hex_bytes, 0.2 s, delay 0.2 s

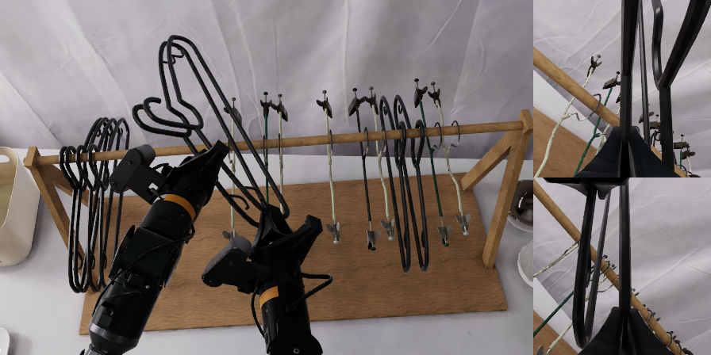R -44 651 372, -11 16 98, 64 -74 20, 4. L -141 626 458, 16 41 90, 65 -73 21, 3. Camera 1075, -6 83 56, 100 8 0

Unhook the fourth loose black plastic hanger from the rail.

7FC7FD7FE800800800FFF800800800800800800FFF
